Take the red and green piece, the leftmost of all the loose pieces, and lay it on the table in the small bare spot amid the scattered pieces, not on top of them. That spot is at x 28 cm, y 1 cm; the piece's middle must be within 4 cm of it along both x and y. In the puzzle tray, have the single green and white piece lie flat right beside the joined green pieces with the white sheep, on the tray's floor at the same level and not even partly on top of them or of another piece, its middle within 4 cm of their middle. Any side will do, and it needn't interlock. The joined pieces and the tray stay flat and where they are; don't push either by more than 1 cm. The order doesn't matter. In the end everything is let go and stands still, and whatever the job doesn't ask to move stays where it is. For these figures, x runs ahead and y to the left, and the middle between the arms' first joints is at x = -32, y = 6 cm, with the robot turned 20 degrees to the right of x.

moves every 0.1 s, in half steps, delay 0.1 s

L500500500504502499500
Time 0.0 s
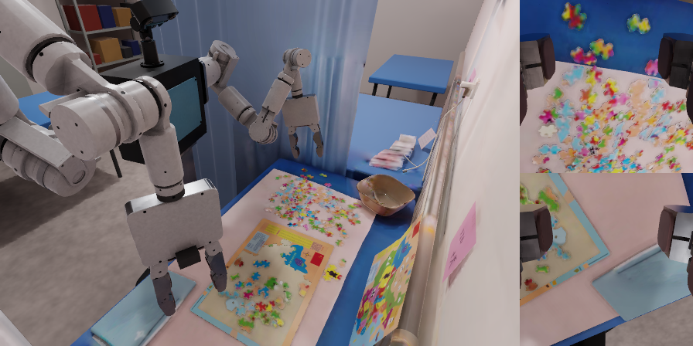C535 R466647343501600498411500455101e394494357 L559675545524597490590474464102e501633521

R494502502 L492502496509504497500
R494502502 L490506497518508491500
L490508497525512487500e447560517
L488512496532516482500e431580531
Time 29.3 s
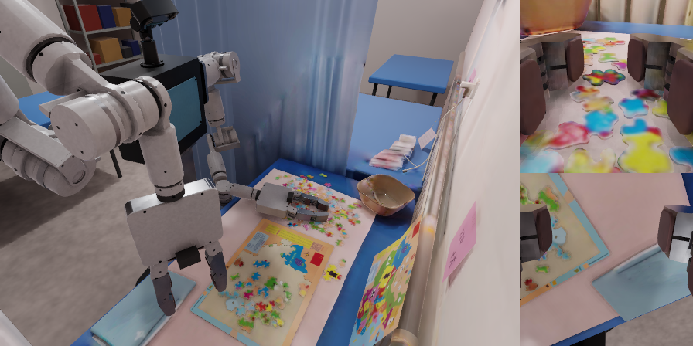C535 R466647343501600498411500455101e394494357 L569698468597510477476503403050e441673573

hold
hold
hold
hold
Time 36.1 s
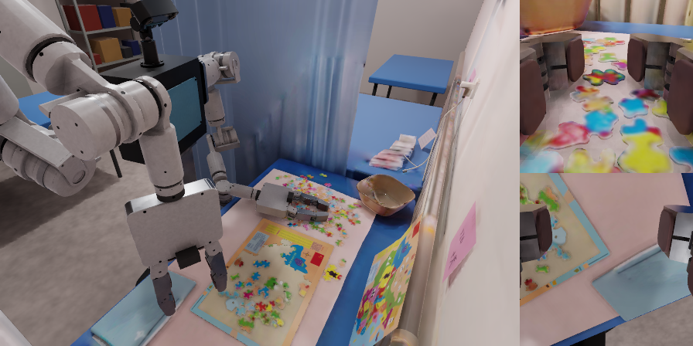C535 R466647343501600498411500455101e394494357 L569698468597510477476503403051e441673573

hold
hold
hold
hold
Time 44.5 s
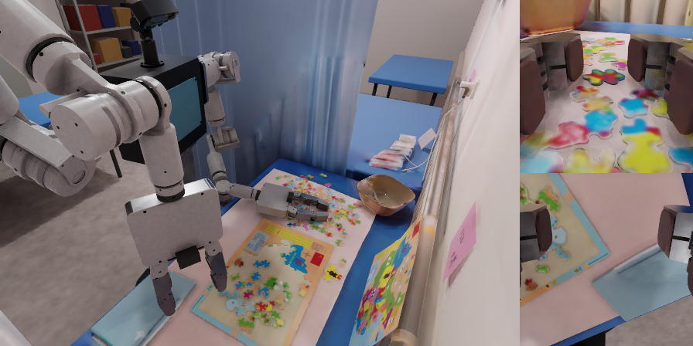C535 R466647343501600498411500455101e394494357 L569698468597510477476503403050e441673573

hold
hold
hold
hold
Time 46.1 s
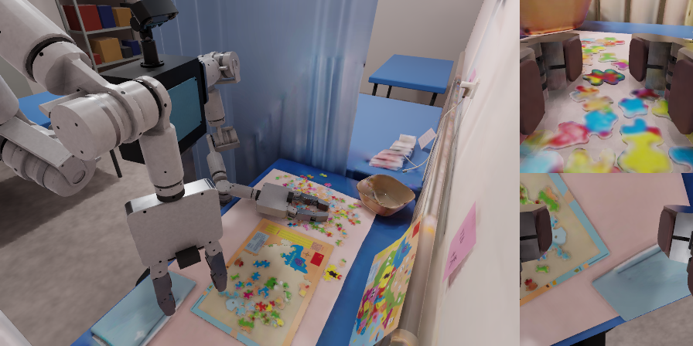C535 R466647343501600498411500455101e394494357 L569698468597510477476503403052e441673573

R508504504500494500500 L500494500
R513508508500488500500 L500488500
R525516516500478500500 L500482500
R535522521501468502500 L500478500500504500500
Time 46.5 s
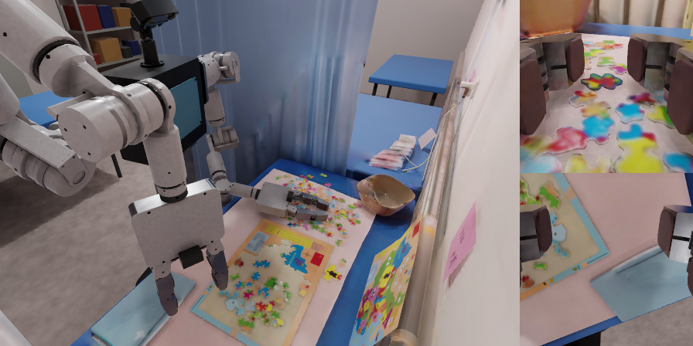C535 R467648345501600498414500449101e397494357 L569696468597510476476502403051e441673574

R547528530501456502500 L491480486499514503500
R555534535501450502500 L483484476500520506500
R562538542501442502500 L467486455500524506500
R566542542501436502500 L452486437500526506500
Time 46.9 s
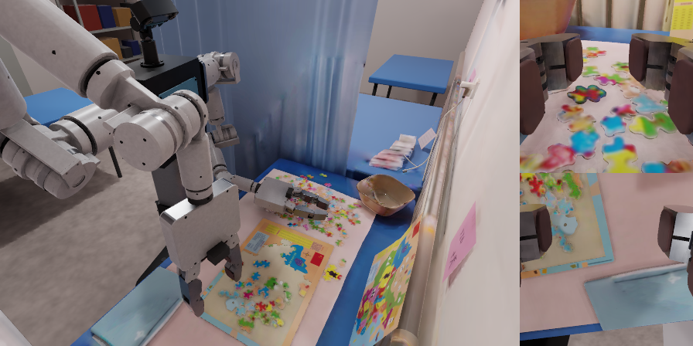C535 R478654351501600499436500423101e408498353 L566692463593513466465502406052e440673580

R569542543498430501500 L443488423500528506500
R569542543496428501500 L438490416500530506500
R567542544478428499500 L440496422500528506500
R564542543464430494500 L445500430499524504500
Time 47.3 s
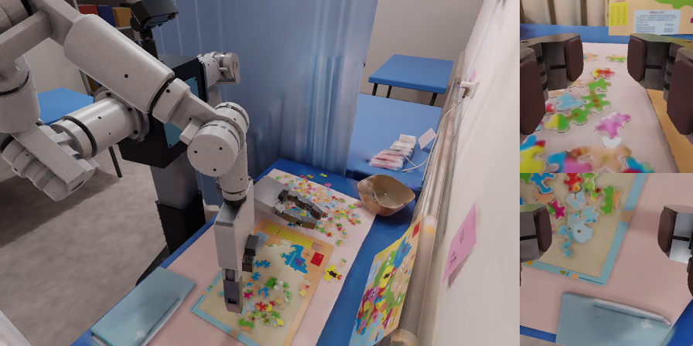C535 R493662359502600495483495402101e424504355 L554690447583517447446500416050e439672584

R559538547457428492500 L452506437501522504500
R560538542456428490500 L452512438503520501500
R555536540459428491500 L457514445501516502500
R549534536459430493500 L458516449501516502500
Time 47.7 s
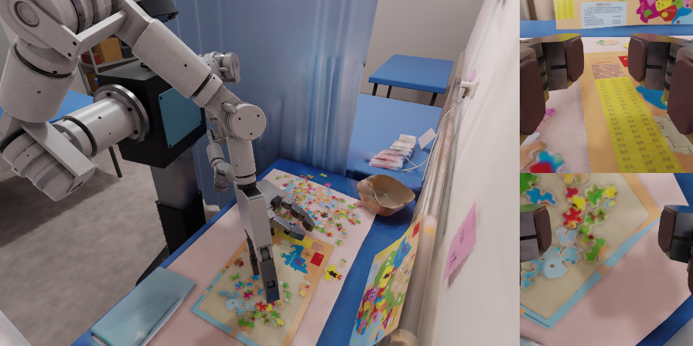C535 R507670368519594470532466412101e435505383 L543692433573519435434499425052e440673585

R543530531461436493500 L465514457501514502500
R539526526461440493500 L472514463503512501500e497500491
R533522520466446493500e520540578 L483512476503508501500e490500491
R526520518469450496500e553538494 L488508485
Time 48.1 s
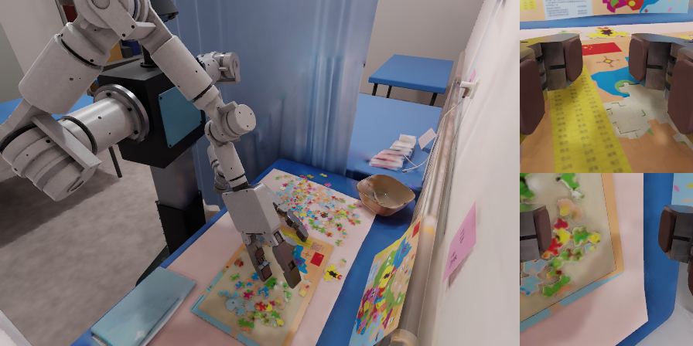C535 R516676375541582459563443447101e437512411 L536695425566521428426500432051e441673584

R529520528475454496500 L494510494
R529520532479458495500e557542475 L497514499
R511516519487474498500e541530477 L498516501
R500514513494486500500 L499516503
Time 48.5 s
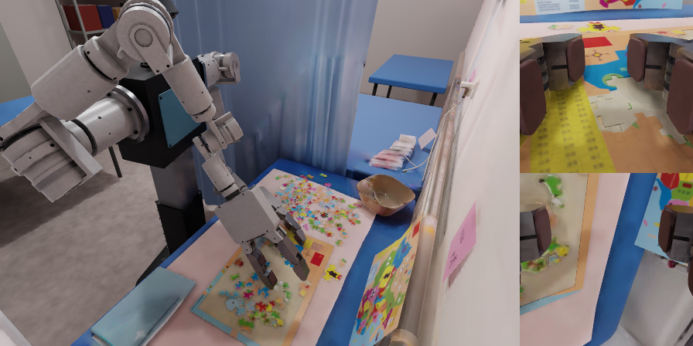C535 R521679377555573459571433478101e446519410 L535697423565521427426499433051e441673583

R501504504497494499500 L499508503
Re507502489
Re506500487
hold
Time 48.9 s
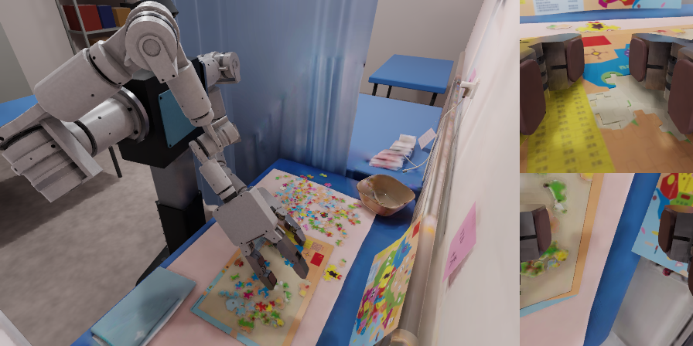C535 R522680378557571460572432483101e448521409 L534697423565521427426500433051e442673583

hold
hold
R509506495501502502500
R520510491503502501500
R538518482506506500500e540520422
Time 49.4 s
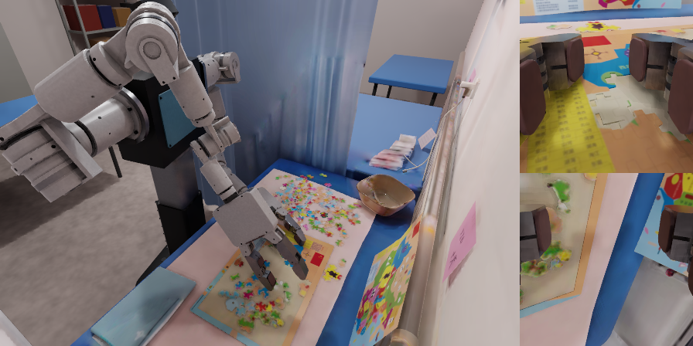C535 R522681378557572460572433482101e450521406 L534697423565521427426500433051e442673583

R548524474509510501500e549530395
R550532474511514502500
R552528473511512500500
R539520479508508499500e524528432
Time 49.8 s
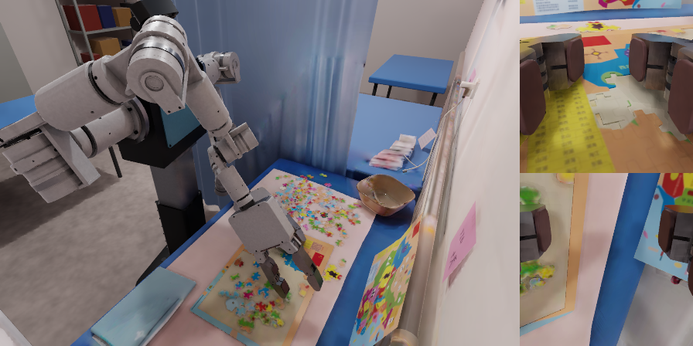C535 R533685373554575461571435473101e457526391 L534697423565521427426500433051e442673583

R526516484506506500500e519526436
R507518495505504502500
R494516502
R489512506
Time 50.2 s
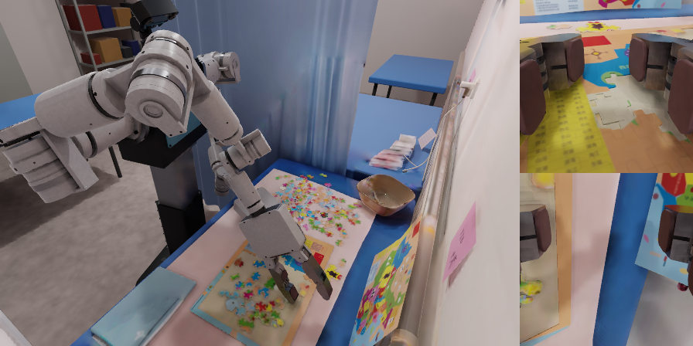C535 R537689370552576462570436468101e461531382 L534697423565521427426500433051e442673583

R488508507e509514488
R491504503e507512485
R495504504
hold
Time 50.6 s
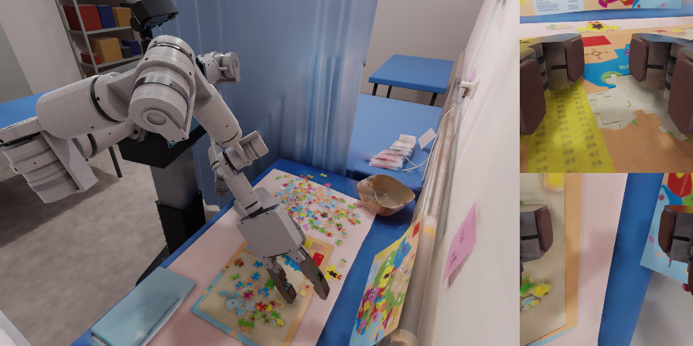C535 R536690371552576461570436468101e462532381 L534697423565521427426500433051e442673583

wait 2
R495502504
R491502510
R490502512
R487502511e506512487
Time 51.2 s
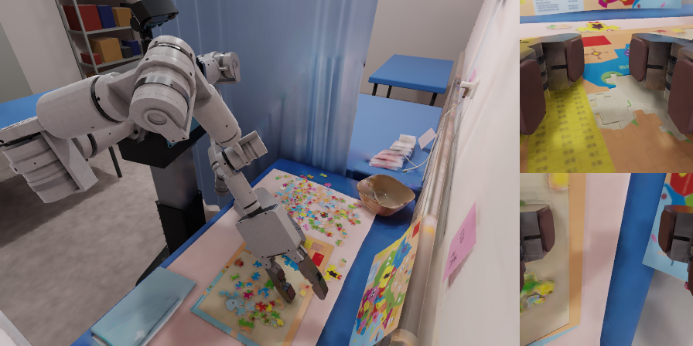C535 R535690372552576461570436468101e462533381 L534697423565521427426500433051e442673583

R484500510e508512480
R480502509
R480502509
R483500511
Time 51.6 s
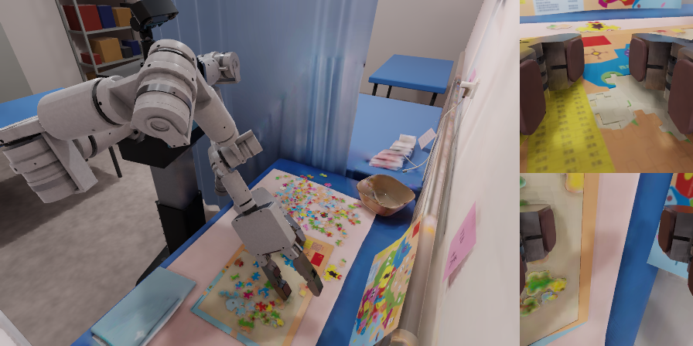C535 R531690374552576461570436468101e463534379 L534697423565521427426500433051e442673583

R489500510e507512489
R493500509e508516482
R493504505
hold
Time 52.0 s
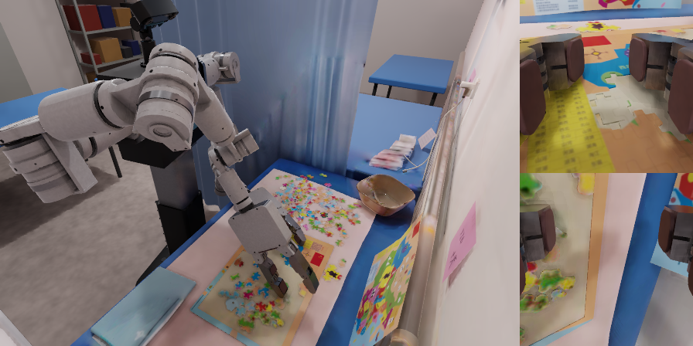C535 R529690376552576461570436469101e463535378 L534697423565521427426500433051e442673583

hold
hold
R502494499
R502486499
R500474487 L500488500
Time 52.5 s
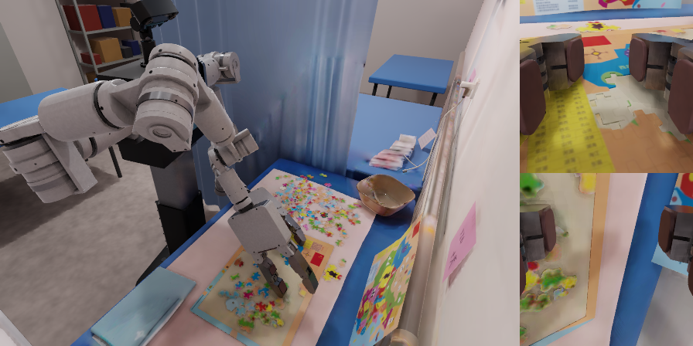C535 R529690376552576461570436468101e463534377 L534697423565521427426500433051e442673583

R499464475 L500478500
R498444458 L499460504
R494430449 L497448510
R496438453 L492452513
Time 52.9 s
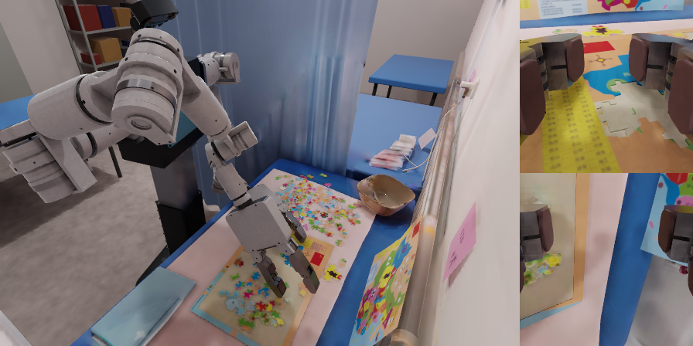C535 R528681370552577462571437469101e458528371 L535693425566522428426501433051e439672583

R498454465 L491464516e469494509
R500476481 L495482510e479496506
R500492494 L499496504
hold
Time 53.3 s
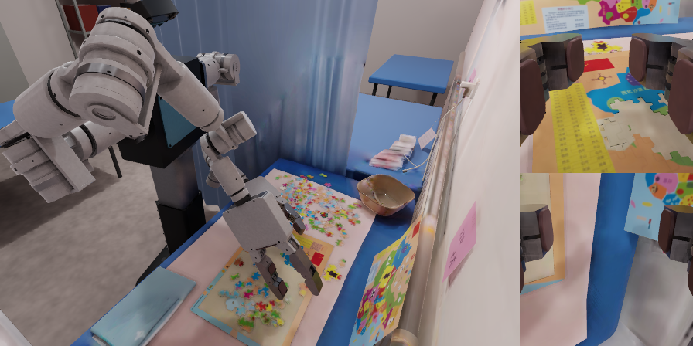C535 R528673364552576461570436468101e451521365 L533687427566521428426500433051e434672584

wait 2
R492500518
R481502535
R465512562
R454520580e520508586
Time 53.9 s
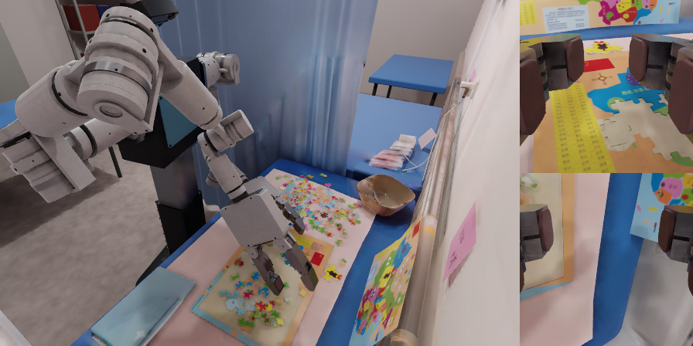C535 R525673369552576461570436467101e452521369 L534687427566521428426500433051e433671584

R454534585e527520592
R456542578
R466540559
R476534540
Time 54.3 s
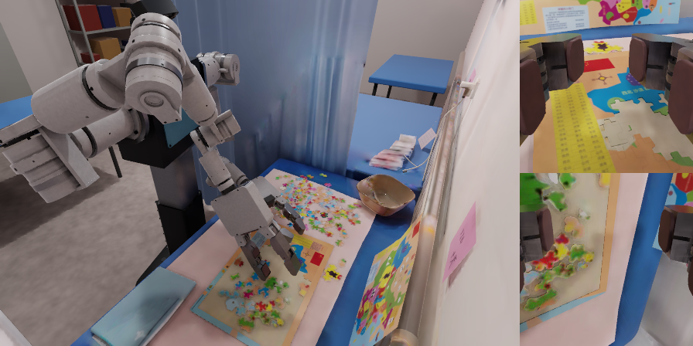C535 R515680385552576462570436468101e457525384 L534687427566521428426500433051e433671584

R488520519e520530510
R496508506e514518493
hold
hold
